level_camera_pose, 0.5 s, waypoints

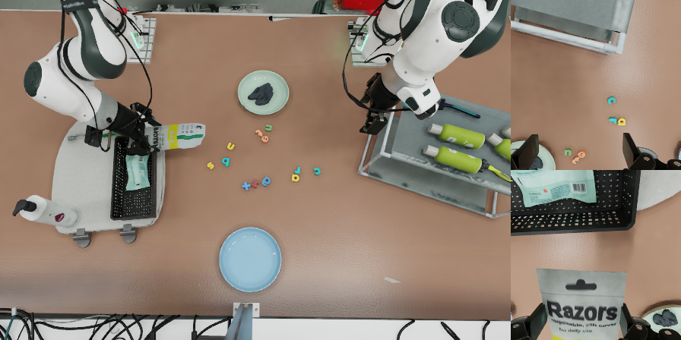R -288 841 390, 46 89 3, -4 -1 100, 80. L 299 741 410, -11 99 2, -14 1 -99, 89. Camera 1035, 1 95 33, 100 -1 0
R428710348546589503496499600080 L575685352489599502486501401089

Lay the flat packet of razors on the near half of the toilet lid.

R375719350550587503493500600040 L624687363496600502473500404030
